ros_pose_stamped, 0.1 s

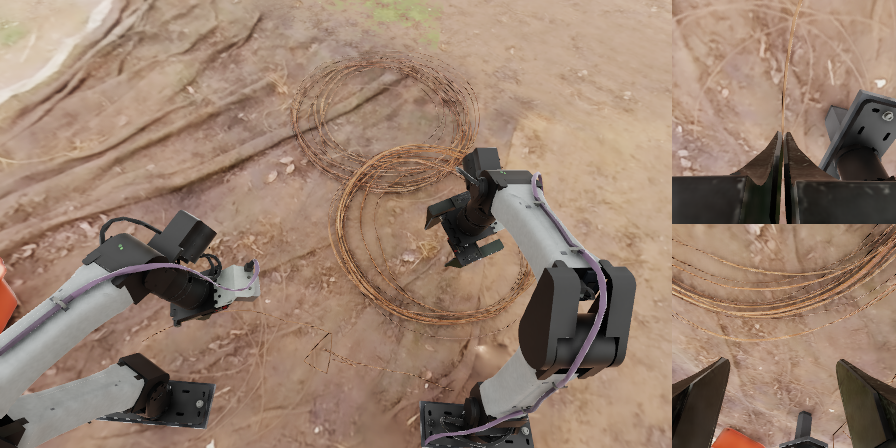R 340 -241 438, 21 3 -98, -87 -46 -20, 87. L 141 220 444, 9 -31 -95, -96 -27 0, 2. Camera -102 -26 1157, 55 2 -84, 7 -100 3
right_pose: {position: {x: 0.3403, y: -0.2412, z: 0.4385}, orientation: {x: -0.849, y: 0.517, z: -0.084, w: 0.066}}
right_gripper: {position: 0.0866}
left_pose: {position: {x: 0.1412, y: 0.2200, z: 0.4440}, orientation: {x: 0.785, y: -0.597, z: 0.132, w: 0.099}}
left_gripper: {position: 0.0015}

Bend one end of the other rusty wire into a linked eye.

right_pose: {position: {x: 0.3374, y: -0.2413, z: 0.4366}, orientation: {x: -0.849, y: 0.518, z: -0.081, w: 0.065}}
right_gripper: {position: 0.0870}
left_pose: {position: {x: 0.1410, y: 0.2201, z: 0.4437}, orientation: {x: 0.785, y: -0.597, z: 0.131, w: 0.099}}
left_gripper: {position: 0.0000}
